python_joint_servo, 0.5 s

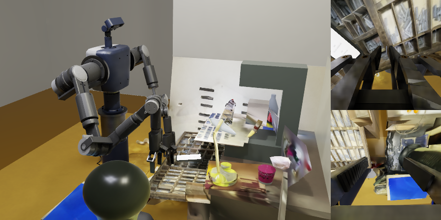R joints -57 63 88 -104 33 134 12, 464 -426 -17, 1 -2 -100, -3 -100 2, 75. L joints -115 -110 165 -69 -14 94 -52, 400 -24 -212, 9 1 -100, -40 -91 -4, 19. Camera 944 -1615 747, -32 88 -34, 94 34 0
right.servo_j([-0.996, 1.095, 1.539, -1.814, 0.569, 2.336, 0.210])
right.gripper.move(0.075)
left.servo_j([-2.012, -1.925, 2.871, -1.201, -0.247, 1.637, -0.911])
left.gripper.move(0.019)

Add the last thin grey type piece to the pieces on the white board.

left.servo_j([-1.986, -1.940, 2.840, -1.200, -0.199, 1.647, -0.866])
left.gripper.move(0.013)
